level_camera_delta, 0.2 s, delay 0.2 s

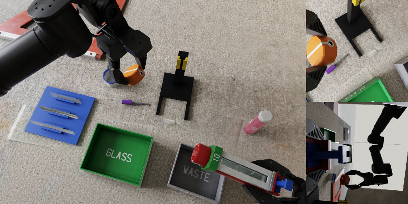R 243 613 73, -93 -1 37, 37 -7 93, 52. L -61 613 371, 22 98 -4, -70 13 -70, 62. Camera 761, 0 91 41, 100 0 0

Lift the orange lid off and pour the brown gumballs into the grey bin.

R547524455476501506486 L517549559542540530486
